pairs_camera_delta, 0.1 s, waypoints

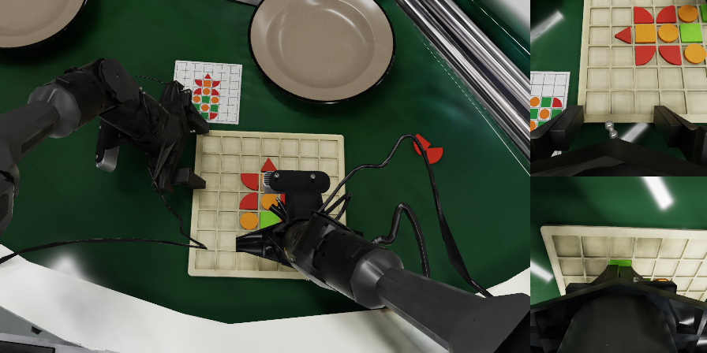R 38 89 874, -10 8 99, -100 0 -10, 0. L -98 -31 914, 45 31 84, -2 94 -34, 76. Camera 865, 5 -36 -93

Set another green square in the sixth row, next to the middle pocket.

R: position x=+1 y=+3 z=-4 rotation rx=-1.1 ry=+0.6 rz=+0.5 | L: position x=-3 y=+15 z=+7 rotation rx=-2.5 ry=-1.0 rz=+1.0
